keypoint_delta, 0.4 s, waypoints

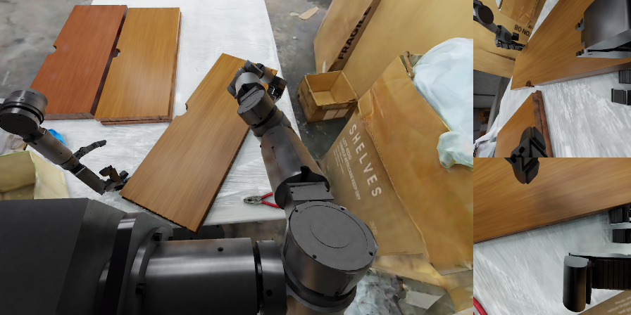R 121 680 624, -43 84 -33, -83 -51 -22, 122, tips -61 -28 152, -99 -164 147, -78 -189 142, -6 -90 63. L -425 651 312, 34 27 90, 44 80 -41, 124, tips -61 50 146, -92 187 128, -74 219 119, -11 105 32. Camera 758, 2 90 44, 100 -2 0

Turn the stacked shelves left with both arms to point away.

R494500506511504510502507499t500499500i499499500m500500500r500500501 L508500498496495505498502499t500500500i500500500m501498501r500500500
